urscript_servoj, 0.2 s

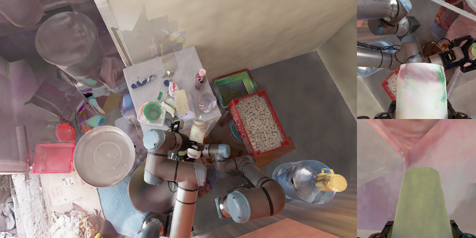R joints 83 -82 147 -178 -35 -52, 420 75 323, 34 78 -53, -87 47 14, 76. L joints 63 -100 80 -81 -124 10, 382 12 712, -11 -57 -81, 61 61 -51, 64. Camera 266 142 1705, 25 -9 -96, -31 -95 0
servoj([1.4424, -1.4343, 2.5620, -3.1034, -0.6172, -0.9030]) # right
rq_move(33) # right
servoj([1.1010, -1.7444, 1.3971, -1.4161, -2.1580, 0.1814]) # left
rq_move(69) # left

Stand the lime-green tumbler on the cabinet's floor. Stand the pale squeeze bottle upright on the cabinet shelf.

servoj([1.4604, -1.3279, 2.5866, -3.3487, -0.6675, -0.7797]) # right
rq_move(148) # right
servoj([1.0788, -1.7470, 1.4278, -1.5366, -2.1744, 0.2141]) # left
rq_move(185) # left
